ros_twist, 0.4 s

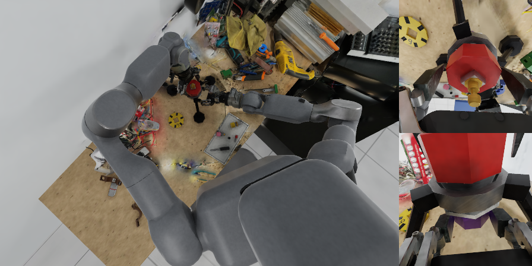R 481 -8 63, 58 73 -36, 78 -63 -2, 54. L 484 -5 141, -21 -14 -97, 52 -85 1, 87. Camera 172 95 1094, 11 -5 -99, -39 -92 0

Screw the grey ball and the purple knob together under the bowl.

right_twist: {linear: {x: 0.001, y: 0.000, z: 0.002}, angular: {x: 0.00, y: 0.00, z: 0.00}}
right_gripper: {position: 0.069}
left_twist: {linear: {x: 0.001, y: 0.001, z: -0.001}, angular: {x: 0.00, y: 0.00, z: 0.00}}
left_gripper: {position: 0.088}
